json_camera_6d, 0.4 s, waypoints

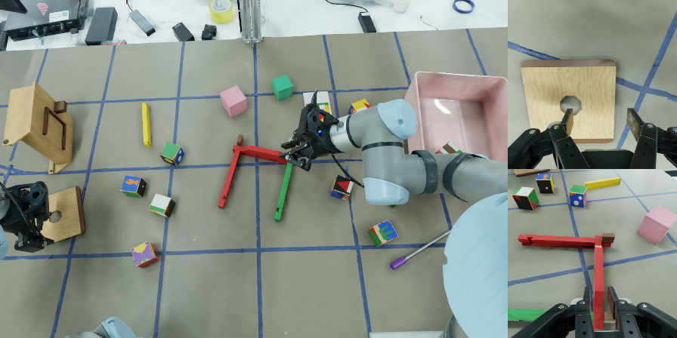R 82 -48 822, -62 15 77, 21 -91 35, 27. L -516 149 786, 4 41 91, 34 85 -40, 71. Camera 801, -4 -41 -91
{"right": {"position": [0.082, -0.048, 0.822], "rotation": [-0.753, -0.375, -0.540, 0.207, -0.915, 0.346], "gripper": 0.027}, "left": {"position": [-0.516, 0.149, 0.786], "rotation": [0.940, -0.326, 0.100, 0.338, 0.852, -0.399], "gripper": 0.071}}

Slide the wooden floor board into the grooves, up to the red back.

{"right": {"position": [0.051, -0.042, 0.858], "rotation": [-0.713, -0.441, -0.545, 0.257, -0.888, 0.381], "gripper": 0.027}, "left": {"position": [-0.516, 0.148, 0.786], "rotation": [0.941, -0.325, 0.098, 0.336, 0.853, -0.400], "gripper": 0.071}}
